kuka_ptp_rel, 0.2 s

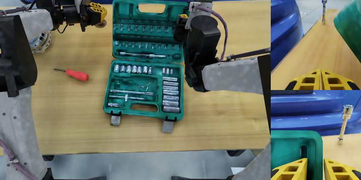R joints 14 110 47 50 17 4, 500 -159 140, 98 -7 -21, -7 -100 -2, 19. L joints 5 145 107 -2 72 38, 574 120 99, 32 -92 -21, -94 -33 0, 0. Camera 67 2 578, 40 1 -92, 0 -100 -1

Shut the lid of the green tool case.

R: PTP_REL {A1 0.00, A2 0.11, A3 -0.14, A4 0.65, A5 0.01, A6 -0.10}
R: GRIP(6.5)
L: PTP_REL {A1 -1.75, A2 -0.67, A3 -4.93, A4 7.40, A5 -1.36, A6 -3.32}
